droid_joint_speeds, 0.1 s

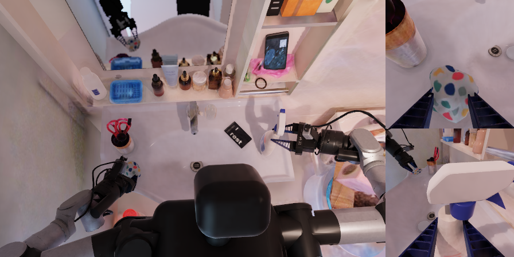R joints -4 -89 21 -89 9 -67 -25, 337 -272 177, 29 92 -24, 95 -30 2, 40. L joints 61 90 15 -140 11 11 38, 258 291 49, 60 -36 -71, -51 -86 2, 50. Camera 13 59 1214, 33 -2 -94, -6 -100 0

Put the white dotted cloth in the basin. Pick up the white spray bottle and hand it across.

[0.21, -0.11, -0.09, -0.37, -0.16, 0.37, -0.04, 1.00, -0.37, -0.25, -0.43, 0.00, -0.19, -0.03, 0.13, 0.92]
